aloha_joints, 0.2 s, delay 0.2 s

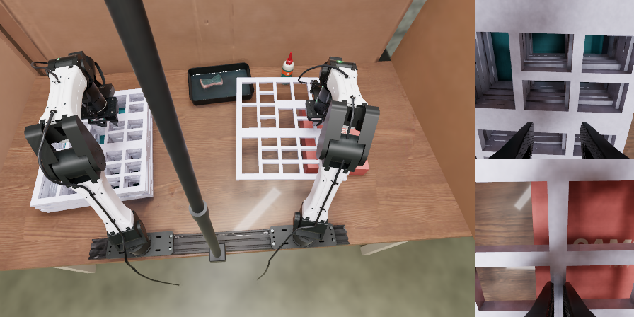R joints -14 110 90 -70 -2 -11, 363 -338 116, 5 -2 -100, -6 -100 1, 9. L joints 14 109 100 -78 -2 8, 362 344 170, 6 3 -100, 10 -100 -2, 35. Camera -162 -45 873, 47 -2 -88, -5 -100 -1
[0.240, 1.901, 1.751, -1.361, -0.033, 0.140, 0.37, -0.250, 1.926, 1.579, -1.214, -0.032, -0.189, 0.09]

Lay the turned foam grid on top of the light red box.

[0.428, 1.973, 1.777, -1.329, -0.003, 0.346, 0.37, -0.441, 1.981, 1.591, -1.180, -0.056, -0.386, 0.00]
